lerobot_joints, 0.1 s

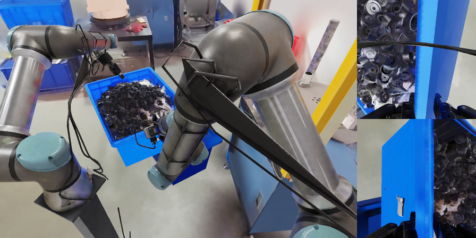R joints -18 -131 -121 25 76 105, 386 213 586, 43 55 -71, 44 56 70, 30. L joints 114 -28 47 -89 -128 59, 712 621 594, 0 -67 -74, 47 65 -59, 29. Camera -193 -134 1236, 69 29 -66, 38 -92 0
{"right_j1.pos": -18.1, "right_j2.pos": -131.2, "right_j3.pos": -121.5, "right_j4.pos": 25.2, "right_j5.pos": 76.1, "right_j6.pos": 105.0, "right_grip.pos": 34, "left_j1.pos": 113.7, "left_j2.pos": -27.7, "left_j3.pos": 47.4, "left_j4.pos": -89.3, "left_j5.pos": -127.9, "left_j6.pos": 59.3, "left_grip.pos": 34}

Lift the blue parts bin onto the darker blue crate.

{"right_j1.pos": -19.3, "right_j2.pos": -130.5, "right_j3.pos": -122.3, "right_j4.pos": 27.4, "right_j5.pos": 76.0, "right_j6.pos": 104.7, "right_grip.pos": 0, "left_j1.pos": 112.1, "left_j2.pos": -27.0, "left_j3.pos": 45.6, "left_j4.pos": -88.7, "left_j5.pos": -128.7, "left_j6.pos": 58.8, "left_grip.pos": 0}
